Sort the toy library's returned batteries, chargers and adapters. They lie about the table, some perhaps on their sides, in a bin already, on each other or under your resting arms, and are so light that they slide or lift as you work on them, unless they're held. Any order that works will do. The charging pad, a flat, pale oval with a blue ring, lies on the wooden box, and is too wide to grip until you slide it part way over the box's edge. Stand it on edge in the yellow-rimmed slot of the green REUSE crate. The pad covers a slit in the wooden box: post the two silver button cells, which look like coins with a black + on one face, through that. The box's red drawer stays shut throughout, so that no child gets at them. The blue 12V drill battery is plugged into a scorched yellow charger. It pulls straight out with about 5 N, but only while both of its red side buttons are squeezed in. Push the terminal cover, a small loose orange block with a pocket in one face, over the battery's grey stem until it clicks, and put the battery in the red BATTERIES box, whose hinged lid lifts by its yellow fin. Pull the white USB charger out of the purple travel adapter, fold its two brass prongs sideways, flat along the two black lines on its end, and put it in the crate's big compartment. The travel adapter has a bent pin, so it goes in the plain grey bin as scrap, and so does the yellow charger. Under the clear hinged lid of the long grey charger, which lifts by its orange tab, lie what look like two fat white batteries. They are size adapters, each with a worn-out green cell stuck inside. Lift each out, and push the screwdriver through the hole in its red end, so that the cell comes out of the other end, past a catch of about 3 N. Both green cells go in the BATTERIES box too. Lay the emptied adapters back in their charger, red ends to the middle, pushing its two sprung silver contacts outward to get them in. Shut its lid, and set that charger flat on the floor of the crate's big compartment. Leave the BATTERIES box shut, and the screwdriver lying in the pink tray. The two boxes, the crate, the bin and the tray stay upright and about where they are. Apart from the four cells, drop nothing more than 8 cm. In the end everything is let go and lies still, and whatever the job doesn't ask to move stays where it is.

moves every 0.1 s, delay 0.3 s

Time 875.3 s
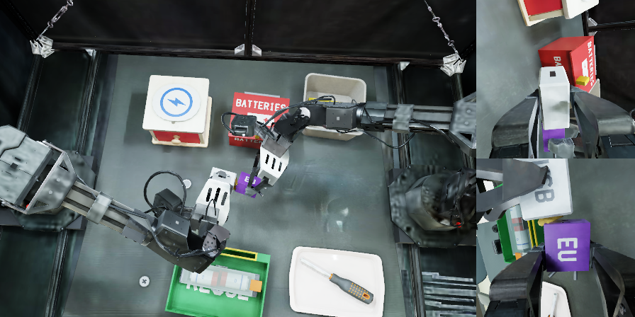C572 R511702301456574449523565573042 L489695302511559580524420555027

R490482492500499505490
R490482492500498505490
R490482492500498505490
R490481492500499505490
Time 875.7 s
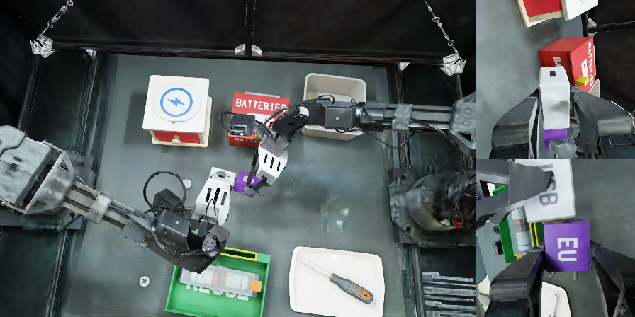C572 R510701301456574449523564573042 L489694302511559580524420555027

R491482491500498505490
R490482492500498505490
R490482492500499505490
R502484490500499505490 L489499502
R512485488500499505490 L477498504
R525485496502500504490 L473498492496498501490
R532485506505501503490 L475499478491497503490
R523485508505501503490 L481500477492498503490
R519485518507503503490 L488502472491498504490
R518485526510504502490 L494504467489497504490
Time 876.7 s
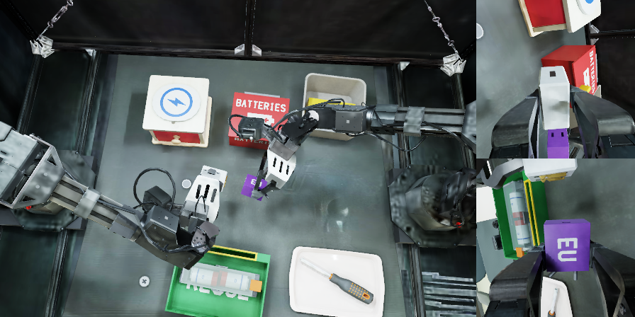C572 R514701300455574450523564573042 L484695303510560579524421557027

R521483532511506501490 L497505460487497505490
R521483534511506501490 L498508458486497506490
R521485534512506500490 L498510457486497506490
R522486535512506500490 L498510457486497506490
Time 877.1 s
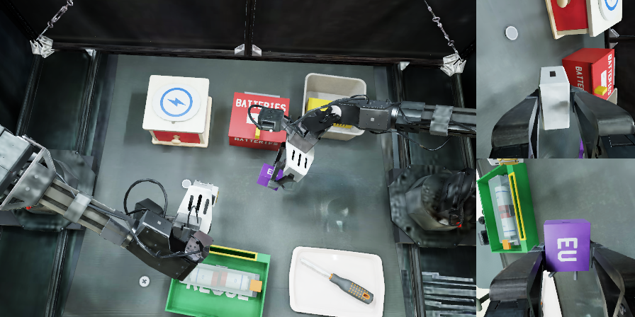C572 R524699307454579459527556578042 L479695292505571570524431568027

R513488522508503501490 L498506470491498504490
R514490522507504500490 L498507470491498505490
R517492526508504499490 L498508466489498505490
R521492533510506498490 L498509459486498506490
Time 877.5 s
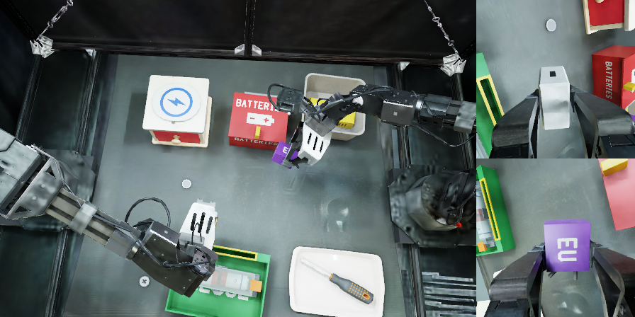C572 R533696319454584473534545583042 L479697279499582558525444579027

R514492523507504499490 L498506470491499505490
R514493522507504498490 L498506469491498505490
R517496525508504497490 L497507465489497505490
R521497532509506496490 L497508458486497506490
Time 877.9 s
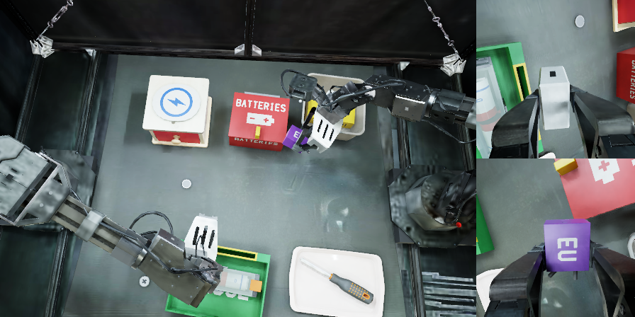C572 R540696329456588483540536584042 L479699269494588547524456586027

R514496523506505498490 L497505469490498504490
R513498523506504497490 L497506469490498504490
R516500526507505495490 L498506465488498504490
R520502533508506494490 L497508457486497505490
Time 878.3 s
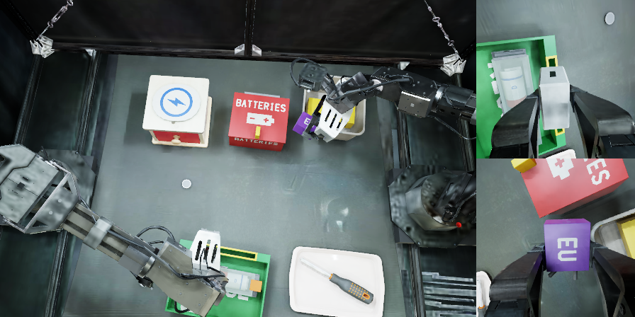C572 R546696336461592492546527584042 L479700260488592536524467591027

R513501524505504496490 L498505468490498504490
R512503524505504496490 L498509470491498504490
R514504527506505495490 L498512469490497504490
R518505534507507493490 L497515464489497504490
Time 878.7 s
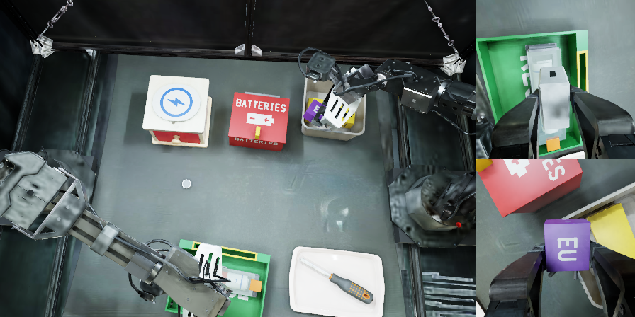C572 R554698346468595501554517583042 L479702250483596523522481596027

R511502525506505496490 L497510473492498503490
R507509521505503497490 L498516483495499502490
R504515518505502498490 L498522490
R505516516504503498490 L497523493
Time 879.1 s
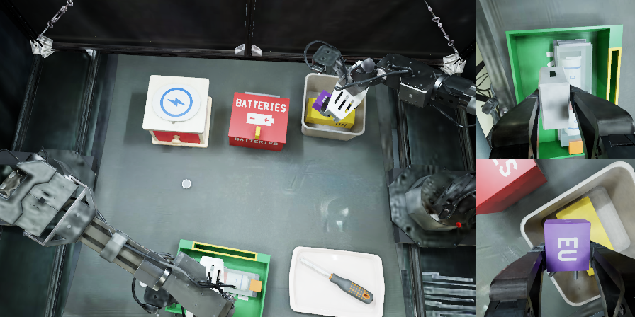C572 R560701353475597507559509580042 L479705242479597513520491597027

R503517509503502499490 L495520495
R500517505 L495516496
R498515502 L494514495
R498512501 L495512496
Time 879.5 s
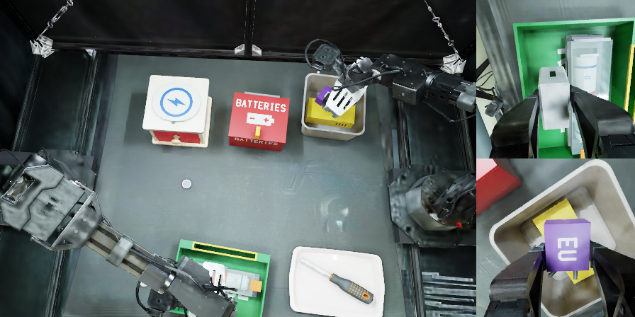C572 R564706359480597512562503578042 L479711239479597510520495598027

R498507500 L495509496
R498505501 L494506496
R497504501 L494504496
R498505500 L494504497
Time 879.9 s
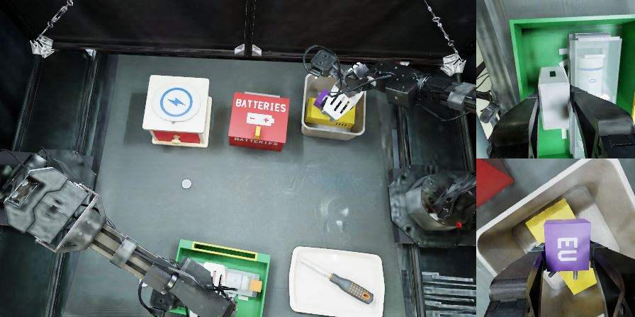C572 R564713360481597514562501578042 L479716239479597509519495598027

R498505500 L495503497
R498505501 L494503497
R498503501 L495503497
R498500500 L495503497
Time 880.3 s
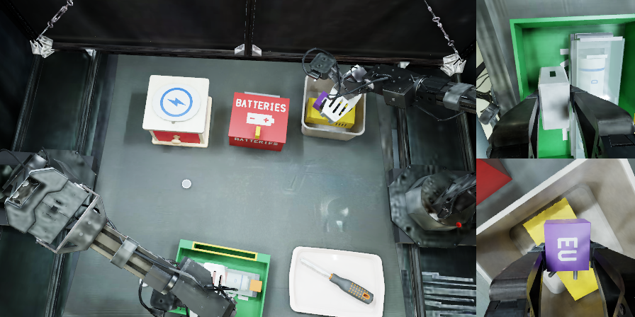C572 R564716360481597514563501578042 L479716238479597509519495598027

R498498501 L495503497
R498498500 L495503497
R497498500 L495502497
R498498500 L495501497
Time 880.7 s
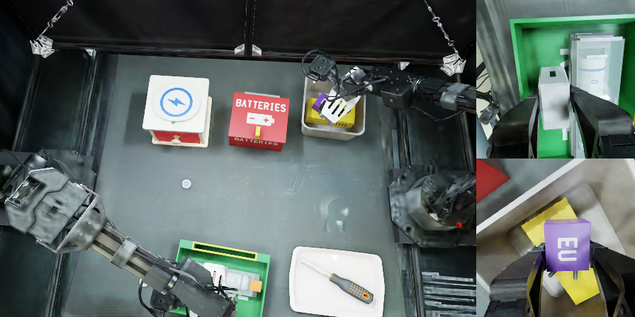C572 R564718360481597514563501578042 L479716238479597509519495598027

R498498500 L496501498
R498498500 L497501498
R498498500 L498501498
R498498500 L498501498
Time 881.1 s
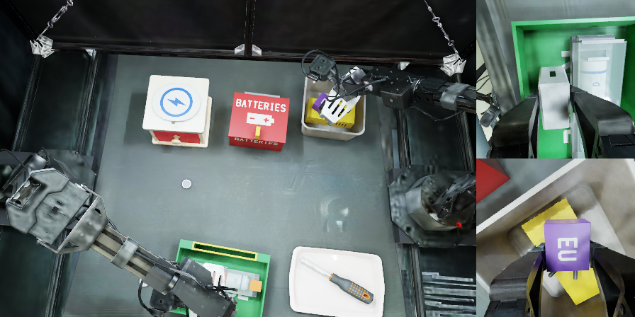C572 R564718360481597514563501578042 L479717238478597509519495598027

R498498500 L498500498
R497498500 L498500499
R498498500 L498500498
R498498500 L498500498
R498498500 L499500498
R498498500 L499500498
R498498500 L498500499
R498498501 L499499498
R497498500 L499499498
R498498500 L499499498
R498498501 L499499497
R498498500 L499499498
R498498500 L499500498
R497498500 L499500498
R497498500 L499500498
R498498501 L499500498
R498498500500500501514 L499499497500501500514
R498498500500500501510 L499500498500501500510
R498498501500500501506 L499500498500500500506
R498497500
R498497500
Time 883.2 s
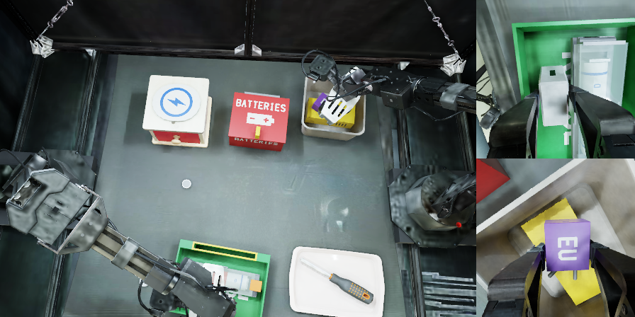C572 R564718360481597514563501578047 L478717238477597509519495598033

R498497501
R498497501
R498497501
R497497500
R497497500
R497497500 L500485501
R498497501 L500471503
R498497500 L500461512499495499500
R498497500 L500456520499490498500
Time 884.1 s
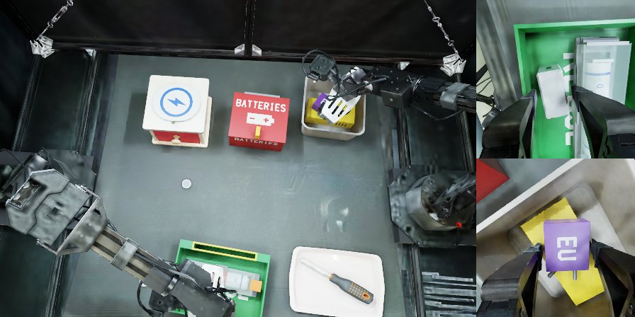C572 R564718360481597513563502578051 L478717238477597509520495598037

R498497501 L501462523499489497500
R498497501 L497473531499487498500
R498497500 L495479537499484499500
R497497500 L495482536499484499500
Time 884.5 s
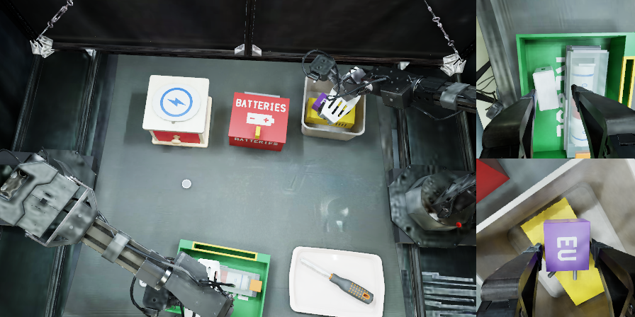C572 R564718360481597513563502578051 L477707241476597509514495599037

R497497500 L495484538499484499500
R498497501 L494484539499483499500
R498497500 L494486536499484499500
R498487500 L494486536499484499500
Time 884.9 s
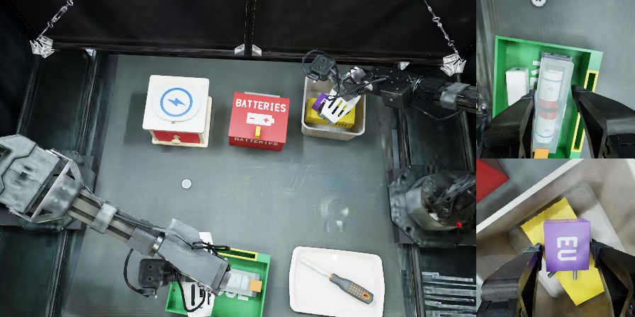C572 R564718360481597513563502578051 L476701252475597504498495600037

R499476500 L493486537499483499500
R497470501 L493487536500484499500
R491463501504498501500 L493487537500484499500
R487459499505497501500 L492487538500483499500
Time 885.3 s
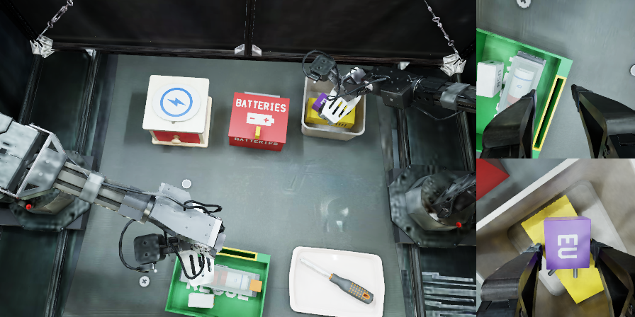C572 R565718360481597513563502578051 L474698263475597500482495598037

R484461497505495501500 L493489535499484499500
R477465492508492499500 L493489536499484499500
R471468489511490498500 L492490538500483499500
R470471488511489498500 L493491535500484499500
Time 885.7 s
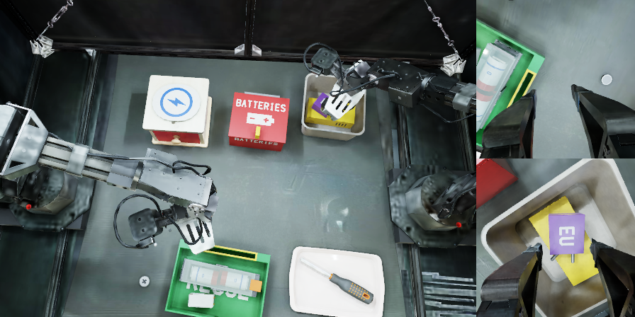C572 R564708359483598514561500579051 L473694277476597495461495592037

R468474487511488498500 L492493536500483500500
R467474488512488497500 L492493538499483500500
R470477488511489498500 L493493534499484500500
R469480487511489497500 L492494535500483500500
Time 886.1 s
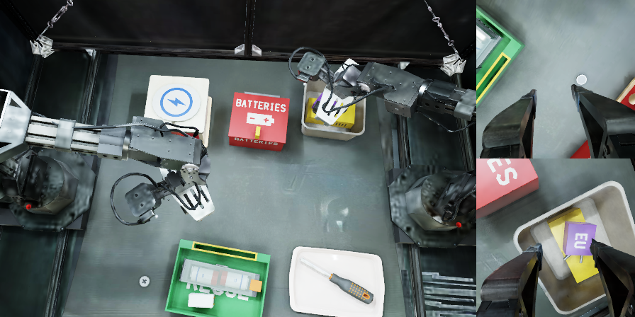C572 R557701356485597520553491584051 L472691287478597491446495584037

R467480487511489497500 L491495536500482500500
R470482488510490497500 L492496532500485500500
R468482486510490497500 L492498535499484500500
R465482485512489497500 L491498537499482500500
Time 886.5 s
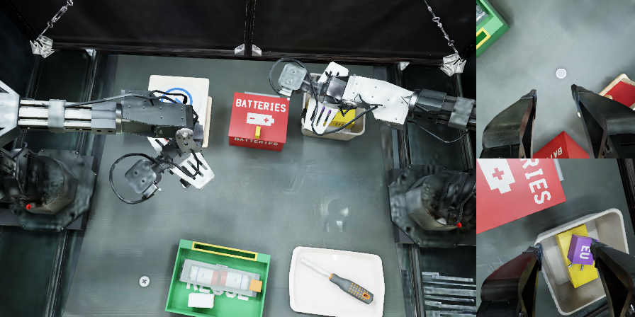C572 R546694351487594531540477589051 L470689301481597487430496571037

R469484486510490498500 L492498532499484500500
R467485484512490498500 L492498534500484500500
R464485484513491498500 L491499535500482500500
R468486484512491498500 L493499531499485500500
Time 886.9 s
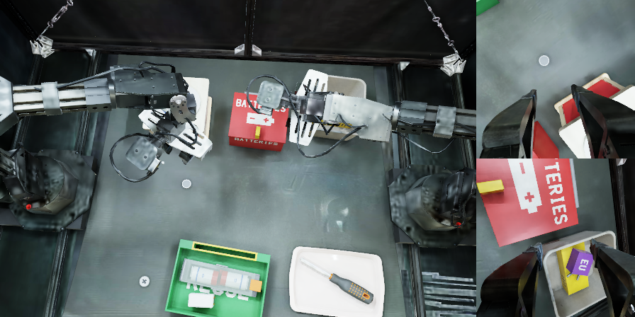C572 R536690347488591540526464590051 L469688313484597483418496556037

R466488483512492499500 L493500534499484499500
R463489483514492499500 L493501535500483500500
R466489484513493500500 L495500532500484499500
R465490481514493500500 L495502534500484500500
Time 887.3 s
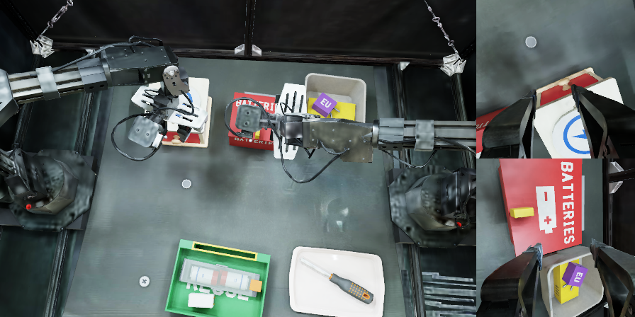C572 R525687342488586550514452586051 L467688324487597480409496541037

R463492482515494500500 L496503536499483500500
R466493483513494500500 L496503534499484500500
R465494481514494501500 L495503535500483500500
R462496481515495502500 L495503536500483500500
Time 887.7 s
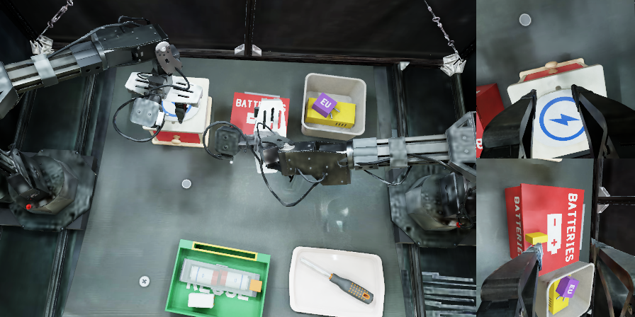C572 R514687337487578561504439579051 L465688335491597478403496523037

R465495481514496503500 L496503534500485499500
R465496480515496503500 L496503536500484499500
R463497480516496503500 L496502537500483499500
R465496481515496503500 L495503534499484500500
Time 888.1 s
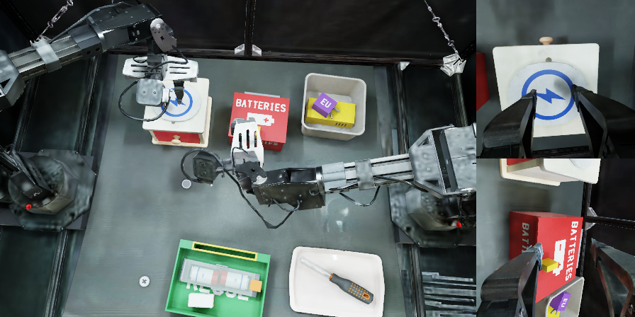C572 R502689331485568572497427568051 L464689347495597477400496505037

R465495479515496503500 L495505533499485500500
R465494480515496504500 L496507531500486499500
R466494480514497504500 L497508528500487499500
R477490485509498504500 L498505519500491499500
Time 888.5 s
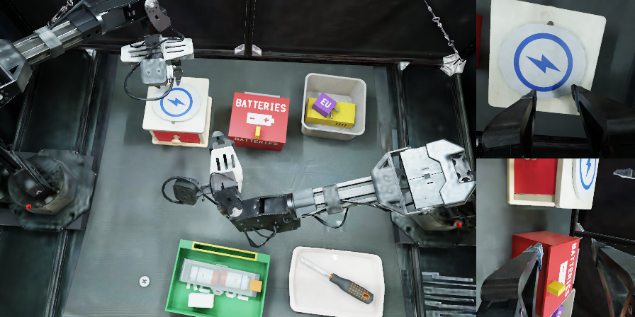C572 R491692326482554582492416554051 L463690359499597476401496486037

R483492493506498504500 L500508511500495499500
R485494499505498504500 L501510507
R485496501505499504500 L500512505
R487494503504499505500 L499512504
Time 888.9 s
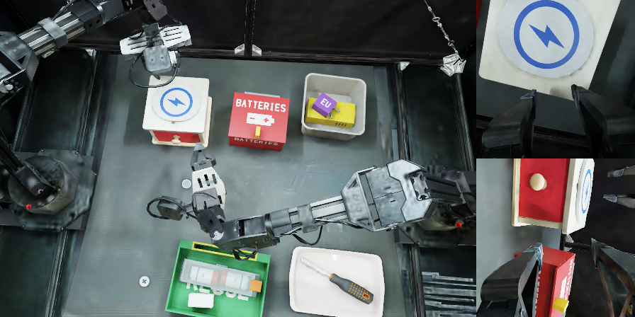C572 R482695321480543588489410542051 L462692366502597476403496475037

R489491502502500505500 L498510503
R493487501501500505500 L497510502
R495484501501500505500 L497511501
R496483500501500505500 L498512501
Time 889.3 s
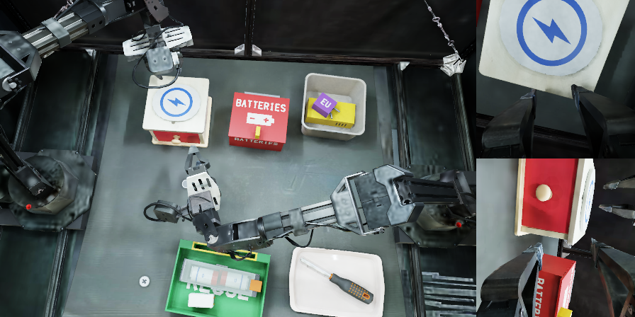C572 R478699321478539589488408537051 L463695368503597477404497474037

R496484499501501505500 L498512501
R497484500500501505500 L498512500
R497484500500501505500 L497510500
R497484500500501505500 L497507500
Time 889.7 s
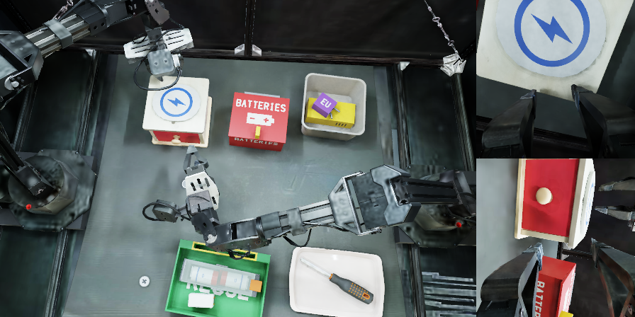C572 R478699321478539590488408537051 L463697368503597477404496473037

R497484500500501505500 L498504500
R497484500500501505500 L498504501
R497484499500500505500 L498504501
R496484500500501505500 L498503501
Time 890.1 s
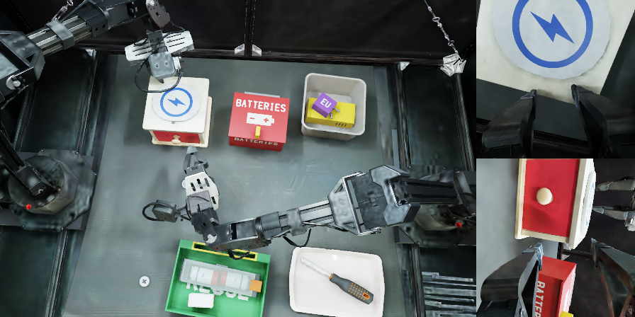C572 R477699321478539590488408537051 L463699368503597477404497473037

R497483500501501505500 L498503501
R497484500501501504500 L498503501
R497484500501501504500 L498502501
R497484500500501505500 L498502501
R497484500500500504500
R497483500500500504500
R497483500500500504500
R498484500501501504500
R498483500501501504500
R497482500500501505500
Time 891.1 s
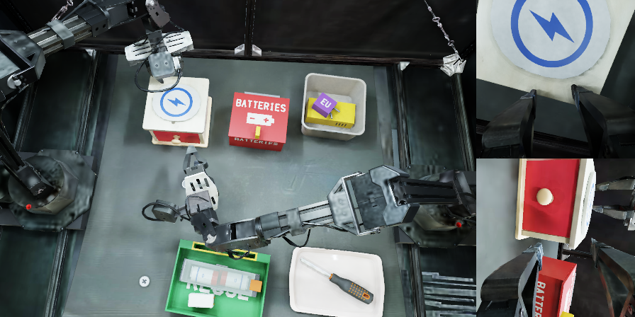C572 R477699321478539590488408537051 L463700368503597476404496473037

R497483500500500505500
R497483500500500504500
R498483500501501504500
R498483500501501504500
R498483500501501504500
R497483500500500505500
R497483500500500505500
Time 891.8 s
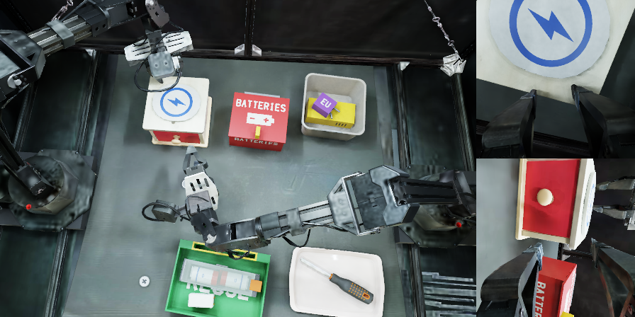C572 R477699321478539589488408537051 L462700368503597476404496473037

R497483500500500504500
R498483500501501504500
R498483500501501504500
R498483500501501504500
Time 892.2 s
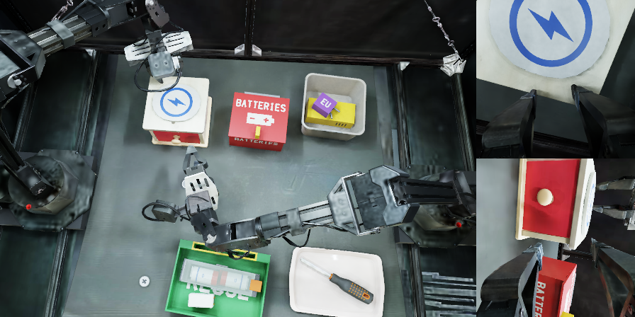C572 R477699321478539589488408537051 L462700368503597476404496473037

R497483500500501505500
R497483500500500504500
R497483500501500504485 L501499497
R498484500501501504485 L502499495
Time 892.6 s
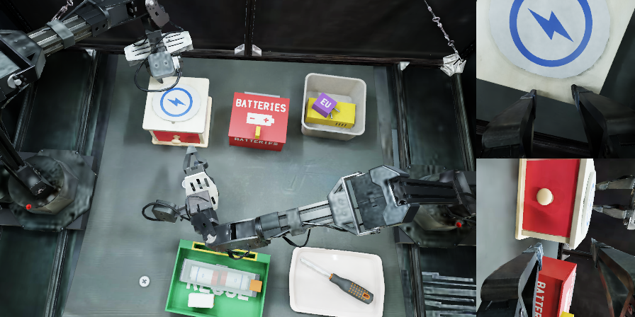C572 R477699321478539590488408537051 L462700368503597476404496473037

R498483500501501504491 L503499490
R498483500500501504500 L505499486
R497484500500500504500 L506499481
R497483499500500505500 L508499478
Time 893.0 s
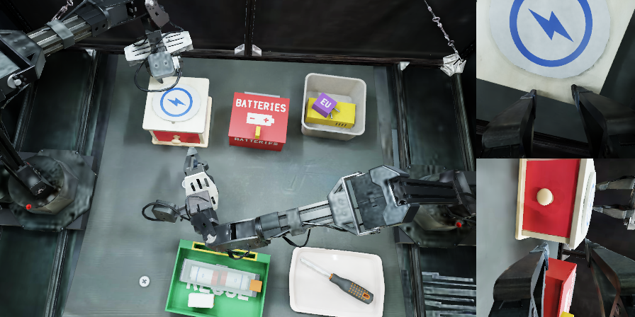C572 R477699321478539590488408537037 L462700368504597476404497472036

R497483499501500504500 L509499476
R498483500501501504500 L510499477
R498483500501501505500 L510499476
R497483500500500504500 L510499476
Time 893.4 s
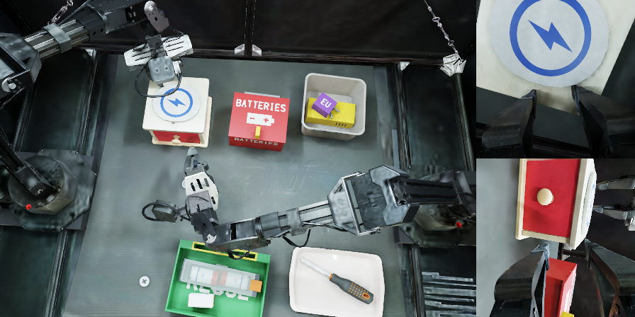C572 R477699321478539590488408537037 L463700365504597476404497471036

R497483500500500504500 L510499477
R498483500501501504500 L509499477
R498483500501501504500 L509499478
R498483500500501505500 L508499480
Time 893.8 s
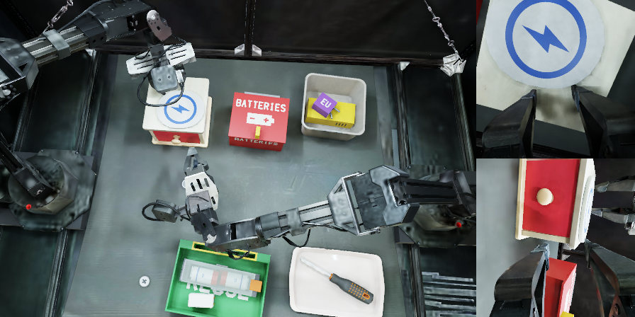C572 R477699321478539590488408537037 L465700360504597476404497471036

R497484500500500504500 L507499482
R498484500500500504500 L506499485
R498484500501501504500 L506499486
R498483500501501504500 L506499485
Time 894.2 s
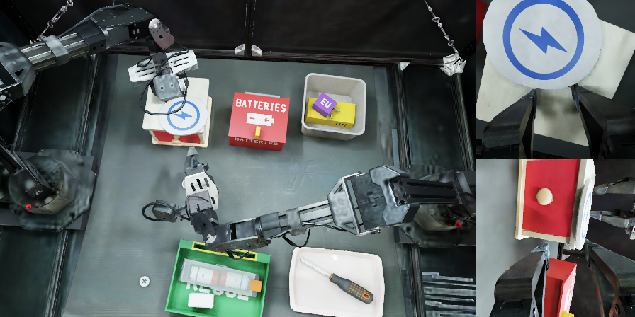C572 R477699321478539590488408537037 L466700355504597476404497471036

R497482500500501505500 L506499484
R497483500500500504500 L506499484
R497483500500500504500 L505499487
R497483500501501504500 L504499489
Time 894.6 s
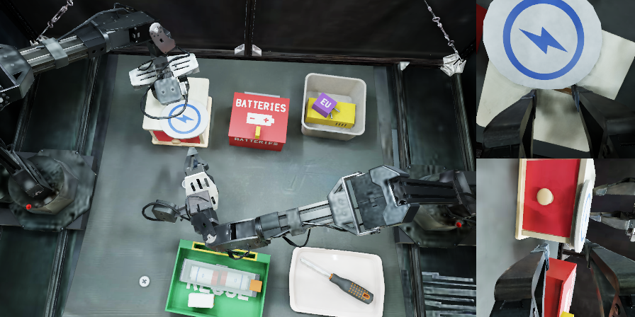C572 R477699321478539590488408537037 L467700353504597476404497471036

R498483500501501504500 L504499492
R498483499500500505500 L504499492
R498483500500500504500 L504499492
R498483500501501504500 L503499491
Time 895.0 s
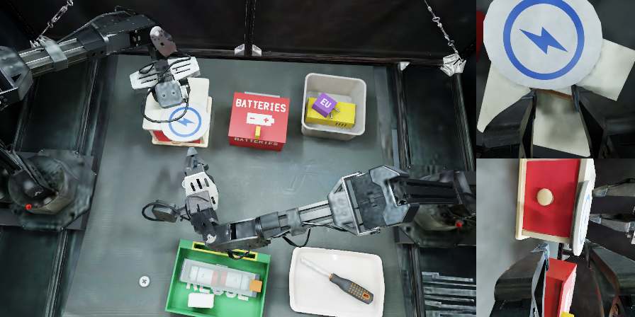C572 R477699321478539590488408537037 L467700351504597476404497471036

R498483500501501504500 L504499492
R498483500501501504500 L504499492
R497483500501500504500 L503499491
R497483500500500504500 L503499491
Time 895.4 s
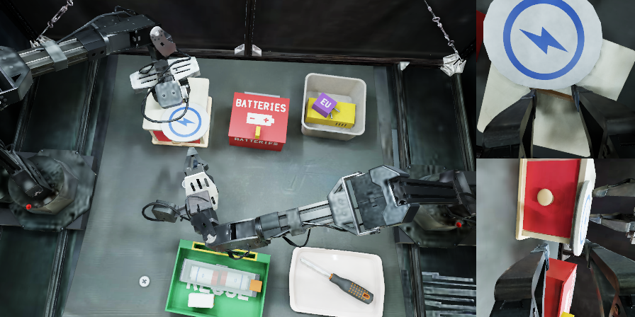C572 R477699321478539590488408537037 L467700351504597476404497471036

R497483500500500504500 L504499492
R498483500501501504500 L504499492
R498483500501501504500 L504499492
R498484500500500504500 L503499492
R497484499500500504500 L503500492
R497483500500500504500 L503500491
R498483499501501504500 L503500491
R498483500501501504500 L504499492
R498483500501501504500 L504499492
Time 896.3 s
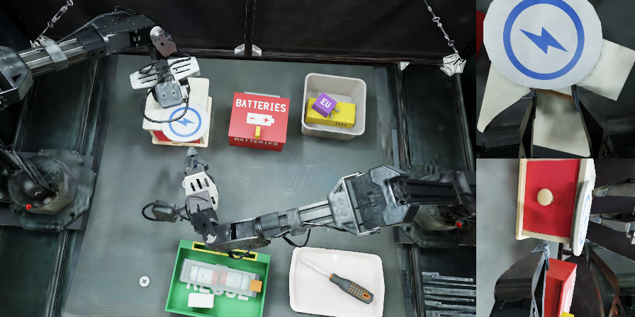C572 R477700321478539589488408537037 L467700351504597476404497471036

R497483500500500504500 L504499492
R497483500500500504500 L503499491
R497483500501500504500 L503499491
R497482500500501505500 L504499492
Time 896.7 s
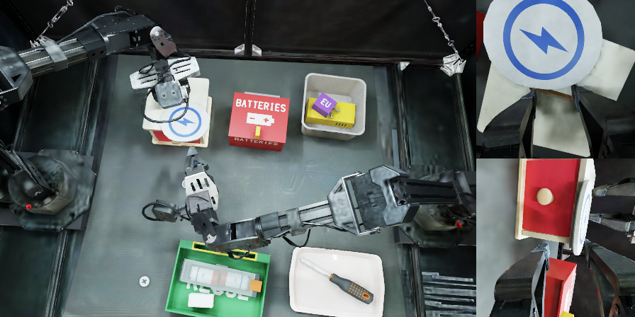C572 R477699321478539590488408537037 L467700351504597476404497471036

R498483499501501504500 L504499492
R497483499500500504500 L503499491
R496476509501501507500 L504488489
R494469517501501509500 L505475487
R494472520501501508500 L504469491
R495475517500501507500 L504470499
R495476511500501507500 L504474503
R495476507501500506500 L503477505
R495476503501500506500 L503482504
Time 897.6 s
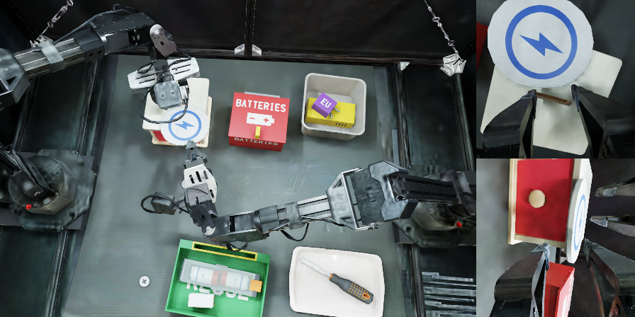C572 R476699326478538590490407536037 L467695348502597474404494473036

R496478505500500506500 L503486503
R495479506500501506500 L502489503
R495480509500501506500 L502490503
R495480508501501506500 L503490503
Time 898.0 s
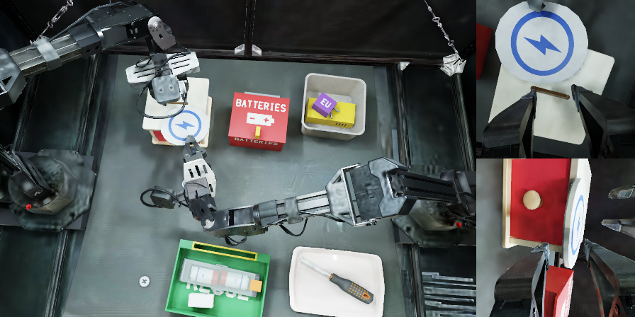C572 R476699329477538590490407536037 L467691348501596474404494474036

R494481508501501506500 L502491503
R494481505501500506500 L502491503
R495483502501500505500 L503491503
R496483501501500505500 L503491503
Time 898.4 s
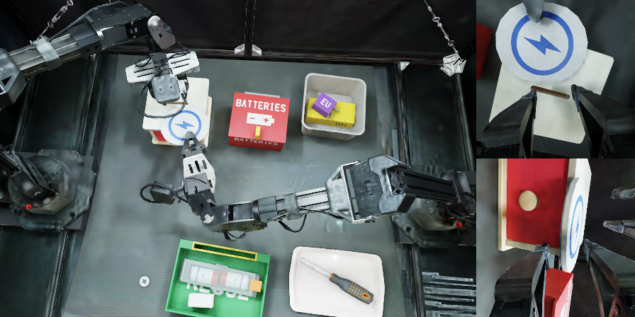C572 R476699331478538590491407537037 L467691348501597474404494474036

R496483500501501505500 L502491503
R497483499500501505500 L502492503
R497483499500500505500 L502492503
R497483499501500505500 L502492503
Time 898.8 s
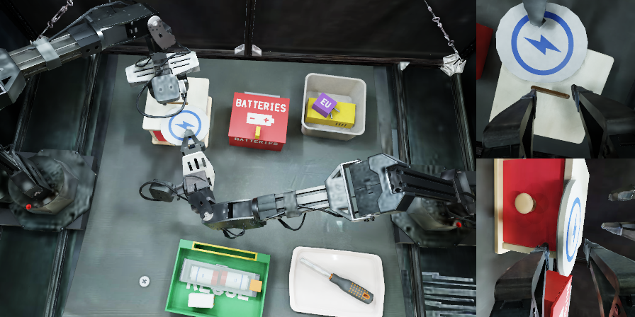C572 R475698332477537590491407536037 L467691348501597474404494474036

R497483499501501504500 L502491503
R497483499501501504500 L502491503
R498483500501501504500 L502493502
R497483500500500504500 L502494502
R497483499500500504500 L502494502
R497483499500500504500 L502494501
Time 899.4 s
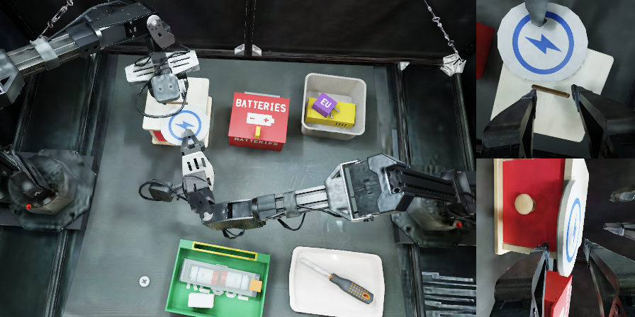C572 R475698332477537590492407536037 L467690349502597474404495474036

R498484499501501504500 L501494502
R498482500501501505500 L502494502
R498483500501501505500 L502494502
R497483500500500504500 L502495502
R497483500500500504500 L501494502
R498483500501500504500 L501495502
R498483500501501504500 L501495501
R498482500501501504500 L502494501
R498482500501501504500 L502494502
R498483500501500504500 L501495501
R497483500501500504500 L501495501
R497483499501500504500 L502494502
R498483499501501504463 L502494502
R498483500501501505463 L502494502
R497483500501500504477 L501495501
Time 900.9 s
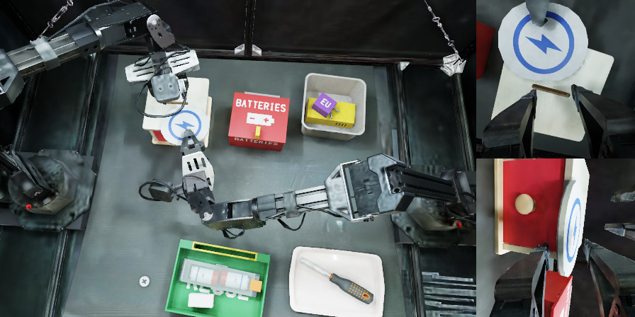C572 R475699332477537590492407537037 L467690349502597475404495473036

R497484500500500504488 L501495501
R498484499500501504489 L501496501
R498484500500501504489 L501496501
R498484500500500504490 L501497501
